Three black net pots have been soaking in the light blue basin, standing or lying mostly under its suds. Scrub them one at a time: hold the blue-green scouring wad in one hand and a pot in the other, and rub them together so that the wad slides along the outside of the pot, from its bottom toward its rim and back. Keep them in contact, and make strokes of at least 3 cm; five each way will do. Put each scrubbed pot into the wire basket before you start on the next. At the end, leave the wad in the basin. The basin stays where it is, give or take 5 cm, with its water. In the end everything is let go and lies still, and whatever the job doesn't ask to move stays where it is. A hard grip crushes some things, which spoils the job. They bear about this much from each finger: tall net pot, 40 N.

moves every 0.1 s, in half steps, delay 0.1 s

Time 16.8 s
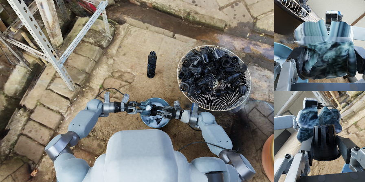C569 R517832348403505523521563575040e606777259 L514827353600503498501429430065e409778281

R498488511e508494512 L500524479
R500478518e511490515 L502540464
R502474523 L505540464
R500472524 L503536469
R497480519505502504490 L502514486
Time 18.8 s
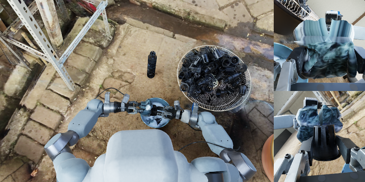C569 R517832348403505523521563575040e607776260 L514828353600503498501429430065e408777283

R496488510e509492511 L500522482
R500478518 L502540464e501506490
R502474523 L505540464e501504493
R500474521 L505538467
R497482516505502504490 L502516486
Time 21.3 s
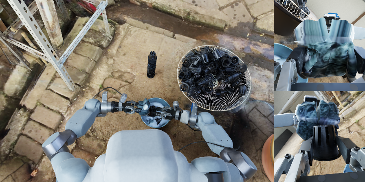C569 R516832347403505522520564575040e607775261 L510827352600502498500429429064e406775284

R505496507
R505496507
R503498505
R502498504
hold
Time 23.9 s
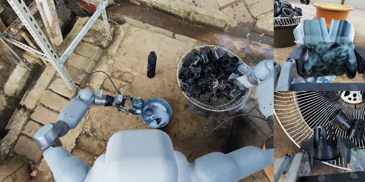C569 R630823366480598495560517578040e632730284 L501826352597518486488491401065e399766291

R570550502496496478500
R536568502498500487500e485512527
R515564495497500495500e487510521
R507548495 Le493490508
R504534498 Le493488508
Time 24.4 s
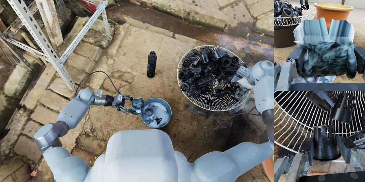C569 R640835368491599493560511579040e629732290 L501826353598518487488491401065e399765291

R500530494
R500518494500500500520
R501508496500500500520
R501502498500500500515
R501500498500500500505
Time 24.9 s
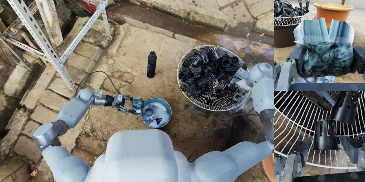C569 R640839367491599492560511579058e628733290 L501826352597518487488491401065e398764292

hold
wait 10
R502472501
R502444504
R480426504503490500500
R452424501504480501500
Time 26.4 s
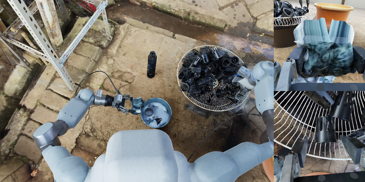C569 R640830367492599493559511580059e630730287 L501826352597518487488491401065e398764292

R405454494509462502500
R373482491511450502500
R354500479510444504500
R355502478513442503500
R359502476513442503500e506488490
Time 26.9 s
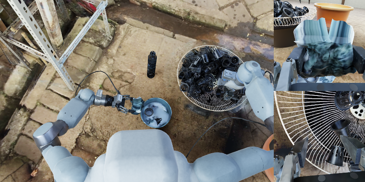C569 R615824365492600499527503596059e634725281 L501826352597518487488491401065e398764292

R358502475511442502500
R361500477511442502500
R358502477512444505500
R358514480512444505500
R361524477511446502500
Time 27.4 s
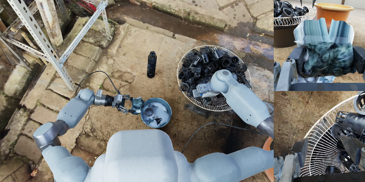C569 R578825361488599507472490596059e633727283 L501826352597518487488491401065e398764292

R363540474510448504496
R368550475510450504500
R379566475509454502489e460562537
R382574474509454502489e454568534
R391586477507458504489
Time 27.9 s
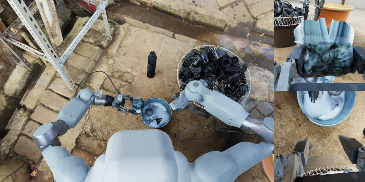C569 R546838356483598511434480572049e625738292 L501826352597518487488491401065e398764292

R401592480506462502489
R418592482506468500489
R424586484506470500489
R447566488503478500489
R464548490500484500491
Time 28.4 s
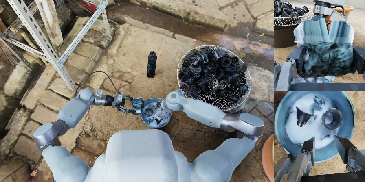C569 R524858353477597511417475549031e613751299 L501826352597518487488491401065e398764292

R487526497501492498494
R495510496
hold
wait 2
R493526502
R488550505
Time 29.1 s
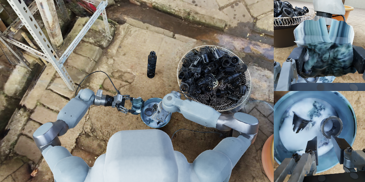C569 R522862353477597512415475546026e609754301 L501826352597518487488491401065e398764292

R486568504
R489572506
R493558505
R497544503
R497532503
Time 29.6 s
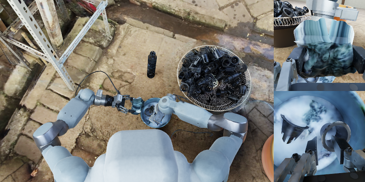C569 R519876355477597511415475546026e602760302 L501826352597518487488491401065e398764292

R496526502
R499516502500500500494
R500506500500500500494
R501502498500500500487
R500502497500500500488
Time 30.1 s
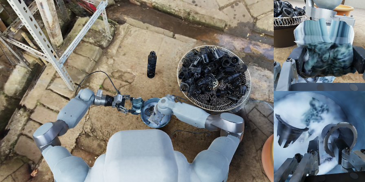C569 R518880355477597511415475546018e600762303 L501826352597518487488491401065e398764292

R500502497500500500489
R500502500500500500492
R500500500500500500494
R500500500500500500495
R500500500500500500495
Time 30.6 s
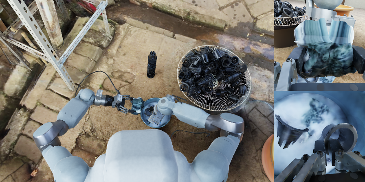C569 R518880355477597511415475546006e601761302 L501826352597518487488491401065e398764292

R500500500500500500495
R500500500500500500504
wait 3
R500476500 L503504500503498500500
R500450500 L506508500506498500500
R502424504500498503500 L510516495507500501500
R499412504503496505500 L515518497510498501500
R509408502512486523500 L521518497508498499500
R514408493518476540500 L523518491506500500500
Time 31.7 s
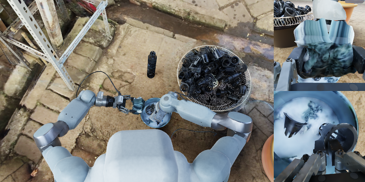C569 R518862354469594513415466540006e610753299 L503830353598519490491498400065e399765292

R537418487520472544500 L527516494
R530422481522468548500 L525516495503500500500
R532432485519472543500 L525514495
R533444489515476537500 L522514493
R524460497512482529500 L521512494
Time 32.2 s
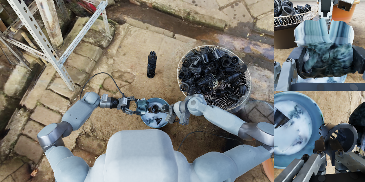C569 R524842351430570514430429509006e627740285 L508833353598520491491501400065e402768292

R525476498508490518500 L518510494e519518493
R513488501503496508500 L514508496e518518492
R509498502 L513504501
R503500503 L508502499
R502500504 L504502498
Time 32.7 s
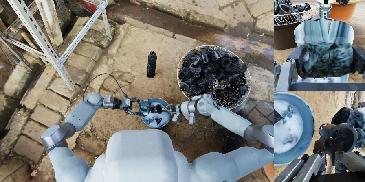C569 R527839350424564513436423503006e629738283 L511834352598520491491501400065e405770291

R502500504
hold
L503500497
L503500497
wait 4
L510506501500500500490
L517514499
L518520500499500502490
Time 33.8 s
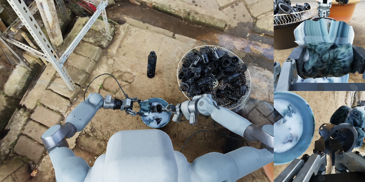C569 R527839351424564513436423503006e629738283 L513835352598520491491501400065e406771291

L514524499
L508516499
L504508498
R496496499 L503502497
R496496499 L503502497
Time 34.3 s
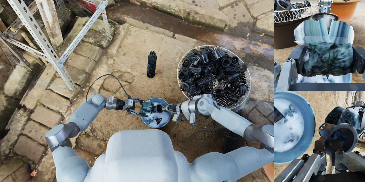C569 R528840351425564513436424504006e629739283 L515838352597520491491500400064e408772292

R496496499
R496496499
R496496499
R497496500
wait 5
R492510501 L514478496
R486522504 L527458494
R485524503 L526454491
R489516498 L521464491
R497500495 L505496497
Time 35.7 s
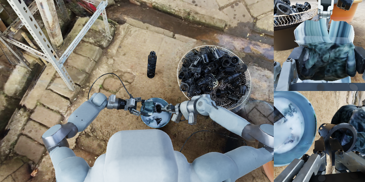C569 R527842352424564514436423504006e628739284 L518833352597521491491500400064e407771292

R502488494 L493524502
R507480492e509474502 L485542505
R504472495e510472504 L475554507e530520496
R494480498 L483530504e515516489
R489494501 L494508500496496505490
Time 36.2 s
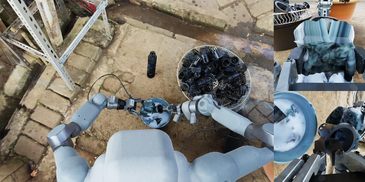C569 R529840350425565513435424504007e630736284 L517838352598519491490501400064e410773292

R486496501 L495502496
R487494502 L495502496
R492494501 L497504497
R492496501 L497506497
R490496502 L497506497
R490494502 L497506497
R492494501 L497506497
R492494501 L497506497
R490494502 L497506497
R492494501 L497506497
R492494501 L497504497
R490494502 L497504497
R492494501 L497506497
R492494501 L497506497
R492494501 L497506497
R485508503 L505482494
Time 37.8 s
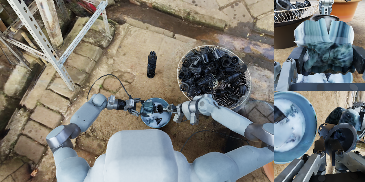C569 R529840351425565513435424504007e629737284 L517838352597521491491500400064e409773291

R479520503 L514458493
R480520501 L516456490
R490516499 L518466492
R498502499 L505498497
R505488497 L494522500
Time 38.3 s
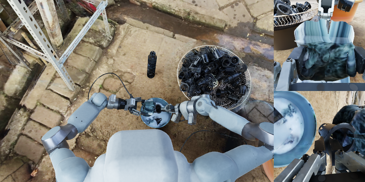C569 R526842351424564513436423504007e628738285 L518833352597522492491500400065e406772290

R510480495 L486542504
R508472497e511472499 L475554507
R496482499e505482507 L483530504e518514494
R490494502 L494506500e504508490
R483508504 L507476495
